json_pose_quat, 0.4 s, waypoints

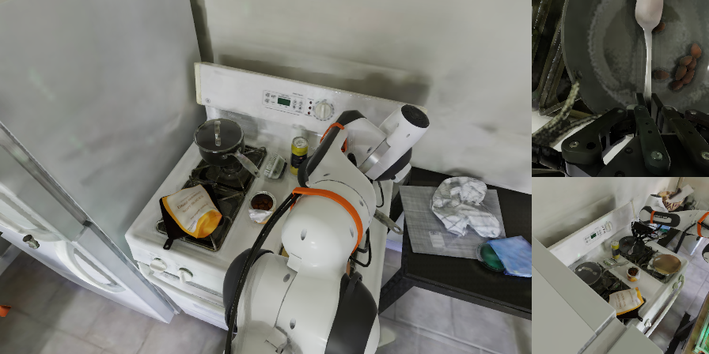R 765 -101 82, 16 20 -97, 93 28 22, 12. Camera 152 -8 816, 59 18 -79, 29 -96 0
{"arm": {"position": [0.765, -0.101, 0.082], "rotation": [0.005, 0.585, 0.801, 0.131], "gripper": 0.012}}

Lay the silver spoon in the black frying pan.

{"arm": {"position": [0.760, -0.101, 0.072], "rotation": [0.003, 0.583, 0.802, 0.131], "gripper": 0.000}}
